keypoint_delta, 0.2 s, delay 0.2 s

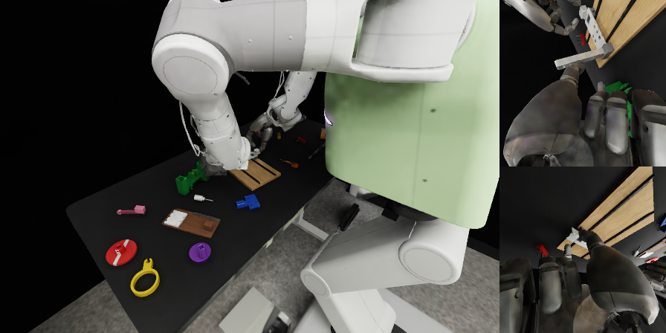R 35 505 867, -3 100 0, 63 2 -77, 32, tips -47 -76 198, -44 -116 198, -24 -79 96, -4 -83 91, 16 -88 80. L -101 457 709, 31 56 77, -81 58 -9, 48, tips -48 67 199, -48 125 199, -25 76 99, -5 79 94, 14 82 85. Camera 564, 0 57 82, 100 0 0

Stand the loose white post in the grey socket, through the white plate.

R501470501497499505502500497t500500500i500501500 L500500500504497501496502500t500500500i500500500
